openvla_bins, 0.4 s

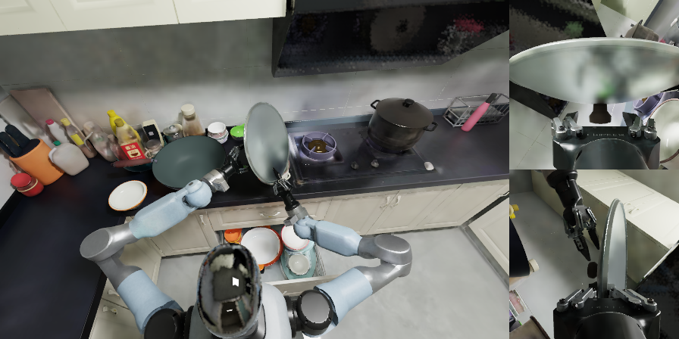R 81 4 993, -48 -88 -4, 68 -34 -64, 13. L -11 -82 960, 67 -59 45, 39 80 46, 76. Camera 933, -3 -66 -75

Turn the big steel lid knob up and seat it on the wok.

128 128 128 128 128 128 0 151 110 144 128 128 128 184
